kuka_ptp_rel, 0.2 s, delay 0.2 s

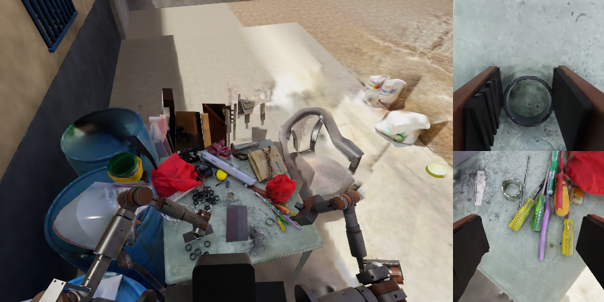R joints -83 57 110 -120 58 107 -28, 455 -362 172, 32 37 -87, 78 -63 2, 63. L joints -6 94 53 -83 100 -48 52, 431 146 20, 36 13 -92, 34 -94 0, 32. Camera -114 -10 1256, 68 -1 -73, -3 -100 -2

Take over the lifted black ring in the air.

R: PTP_REL {A1 -0.30, A2 4.69, A3 -1.17, A4 4.36, A5 6.49, A6 -5.30, A7 -8.57}
R: GRIP(62.2)
L: PTP_REL {A1 -4.40, A2 -2.42, A3 -3.51, A4 -4.72, A5 -0.26, A6 -1.17, A7 -0.36}
L: GRIP(21.1)
